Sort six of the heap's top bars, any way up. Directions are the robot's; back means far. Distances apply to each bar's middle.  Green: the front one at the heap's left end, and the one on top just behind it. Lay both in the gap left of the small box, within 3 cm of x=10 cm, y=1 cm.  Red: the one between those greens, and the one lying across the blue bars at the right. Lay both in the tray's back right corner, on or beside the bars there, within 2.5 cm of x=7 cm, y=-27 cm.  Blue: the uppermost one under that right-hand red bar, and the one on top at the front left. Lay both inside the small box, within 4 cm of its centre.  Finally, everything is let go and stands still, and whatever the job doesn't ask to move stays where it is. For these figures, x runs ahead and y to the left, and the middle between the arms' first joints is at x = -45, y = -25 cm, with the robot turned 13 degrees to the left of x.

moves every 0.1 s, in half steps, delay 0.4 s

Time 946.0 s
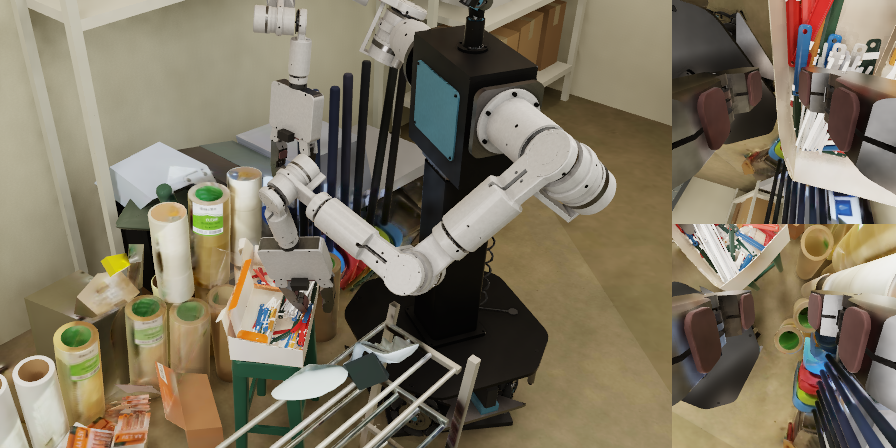C535 R472779697491599490429500570070e469655786 L490828629519593532403513520055e540745557

hold
hold
hold
hold
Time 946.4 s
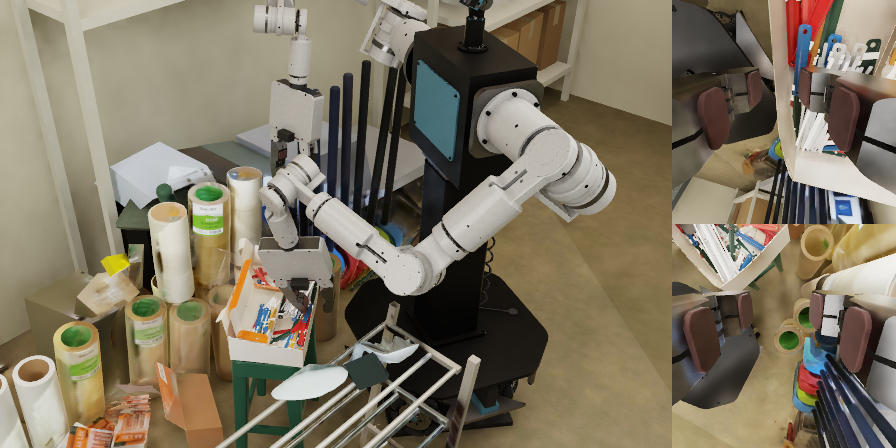C535 R472779697491599490429500570071e469655786 L490828629519593532403513520055e540745557

hold
hold
hold
hold
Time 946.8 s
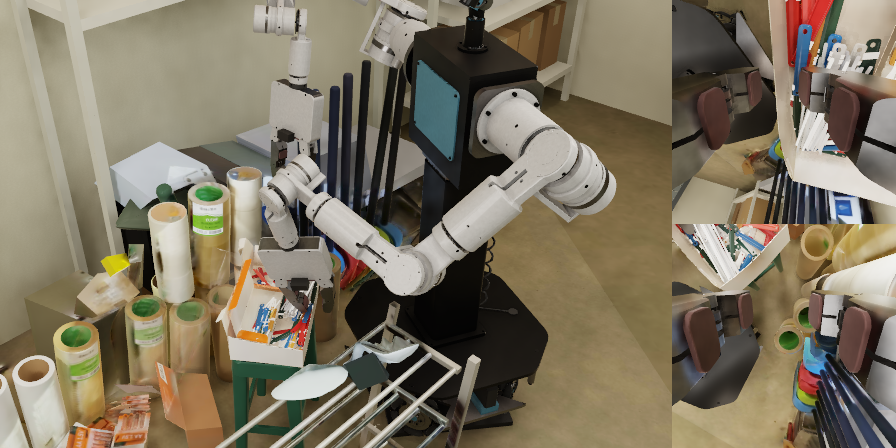C535 R472779697491599490429500570070e469655786 L490828629519593532403513520055e540745557

hold
hold
hold
hold
